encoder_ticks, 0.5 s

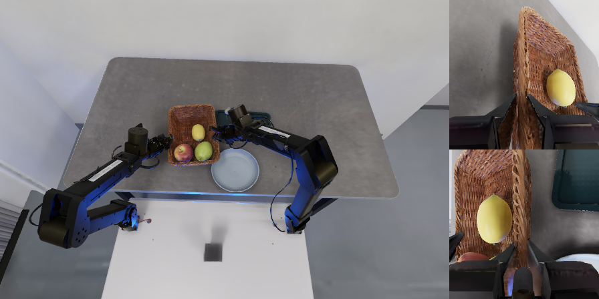R joints 36 97 63 -15 -20 43, 325 -1 103, 27 63 -73, 7 -77 -64, 12. L joints -15 63 27 1 13 -43, 303 181 109, 69 -41 -60, 10 -76 64, 13. Camera -179 -27 921, 48 -1 -88, 1 -100 2
2459,3155,2764,1874,1818,2543,12,1879,2770,2351,2056,2191,1557,13

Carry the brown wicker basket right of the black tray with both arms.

2200,3062,2675,1781,1677,2327,0,1580,3020,2519,2147,1962,1398,0
